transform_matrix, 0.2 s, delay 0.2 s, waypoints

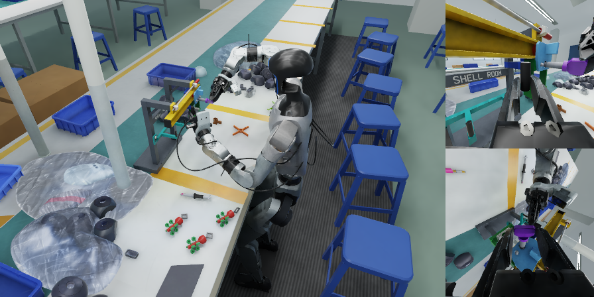R 317 -82 256, 29 74 -60, -6 64 76, 33. L 375 -5 233, 65 -69 33, -73 -69 -1, 14. Camera -34 966 893, 22 -75 -63, -96 -28 0
right matrix: -0.955 -0.065 0.290 0.317 0.182 0.645 0.742 -0.082 -0.235 0.762 -0.604 0.256; gripper: 0.033
left matrix: -0.234 -0.727 0.646 0.375 0.228 -0.687 -0.690 -0.005 0.945 -0.014 0.326 0.233; gripper: 0.014

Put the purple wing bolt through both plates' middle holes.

right matrix: -0.954 -0.063 0.292 0.323 0.185 0.640 0.746 -0.082 -0.234 0.766 -0.599 0.258; gripper: 0.000
left matrix: -0.232 -0.730 0.643 0.375 0.225 -0.683 -0.695 -0.005 0.946 -0.016 0.322 0.233; gripper: 0.000
